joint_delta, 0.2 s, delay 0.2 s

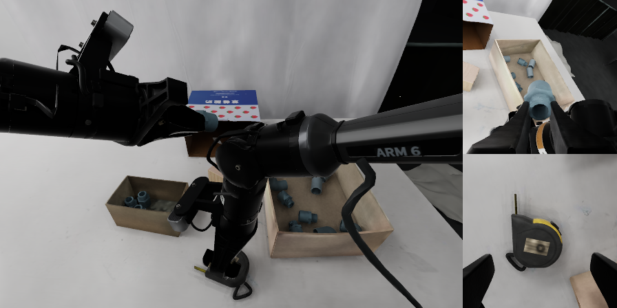R joints 49 99 -63 4 52 -19, 193 -23 86, 4 10 -99, 94 -35 0, 95. L joints -38 62 -55 -14 27 -24, 229 30 319, 54 -68 -49, -43 -72 54, 18. Camera -33 -29 482, 77 1 -63, 1 -100 -1

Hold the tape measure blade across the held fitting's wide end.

R498502502501511502501 L500494497512499494482
